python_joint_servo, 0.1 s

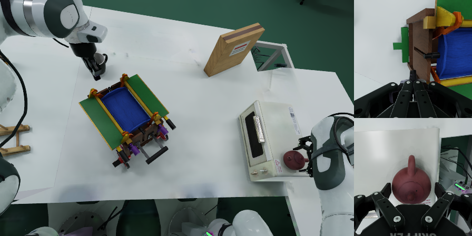R joints -67 -35 23 -140 12 106 43, 297 -622 230, -1 -1 -100, -100 5 1, 87. L joints -23 22 9 -76 -14 89 42, 606 204 250, -19 -15 -97, -76 -60 24, 0. Camera 150 11 868, 43 -18 -89, -2 -98 19
right.servo_j([-1.168, -0.614, 0.407, -2.439, 0.216, 1.847, 0.758])
right.gripper.move(0.087)
left.servo_j([-0.393, 0.390, 0.150, -1.329, -0.253, 1.550, 0.737])
left.gripper.move(0.000)

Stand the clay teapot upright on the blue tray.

right.servo_j([-1.161, -0.611, 0.409, -2.468, 0.236, 1.882, 0.756])
